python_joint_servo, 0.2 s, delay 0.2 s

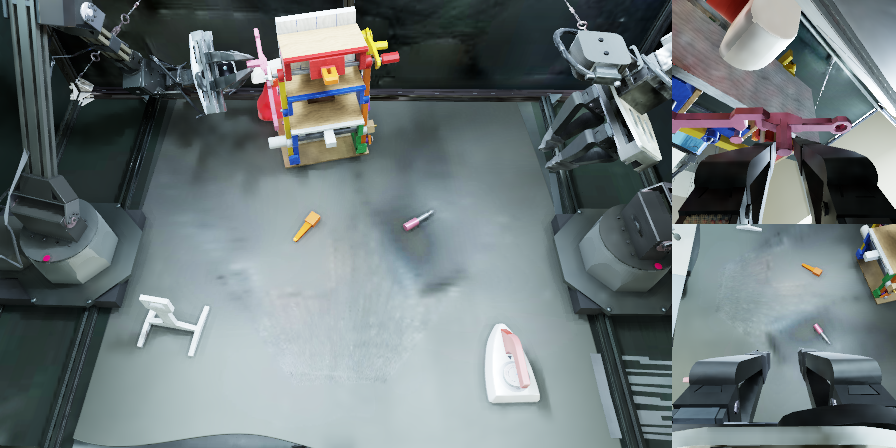R joints 2 -52 32 -1 73 3, -5 -258 316, -1 60 -80, 100 0 -1, 22. L joints 77 36 26 -104 106 20, 313 184 187, -15 -92 37, 69 17 71, 12. Camera -428 0 810, 54 2 -84, 2 -100 -1
right.servo_j([0.030, -0.905, 0.550, -0.021, 1.270, 0.049])
right.gripper.move(0.022)
left.servo_j([1.340, 0.631, 0.460, -1.820, 1.847, 0.352])
left.gripper.move(0.012)

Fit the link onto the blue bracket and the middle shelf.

right.gripper.move(0.021)
left.servo_j([1.325, 0.641, 0.447, -1.835, 1.839, 0.343])
left.gripper.move(0.000)
